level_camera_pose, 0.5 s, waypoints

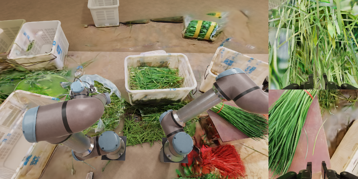R 948 888 542, 0 100 0, 3 0 100, 20. L -401 996 549, -13 96 26, 5 -25 97, 19. Camera 1438, -1 84 54, 100 1 0
R737722386500600500503500600020 L400749387487596526505475597019

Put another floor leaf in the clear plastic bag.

L388742342493599507530496595020
